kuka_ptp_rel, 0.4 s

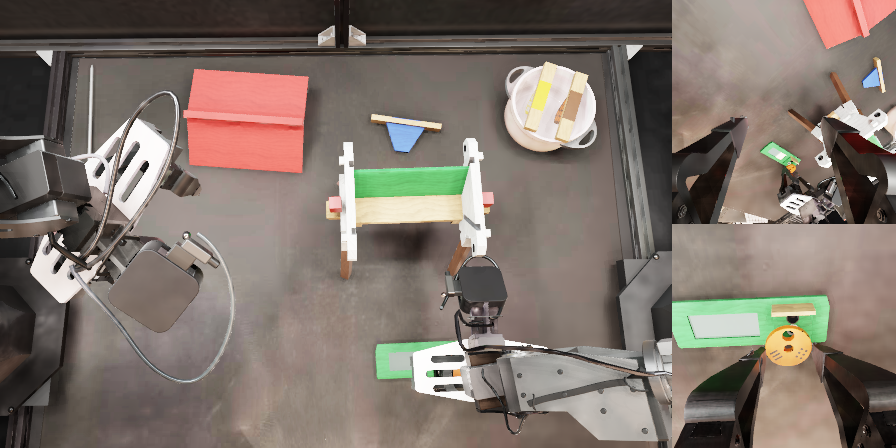R joints 9 6 34 -1 48 97, -47 -150 43, -1 2 -100, 3 -100 -2, 34. L joints 15 -17 19 5 72 56, 110 161 242, 10 -28 -95, 75 -61 26, 57. Camera 4 -1 705, 20 1 -98, -1 -100 -1

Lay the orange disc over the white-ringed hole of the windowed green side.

R: PTP_REL {A1 0.07, A2 0.19, A3 -0.22, A4 -0.11, A5 0.38, A6 0.43}
R: GRIP(0.0)
L: GRIP(58.8)
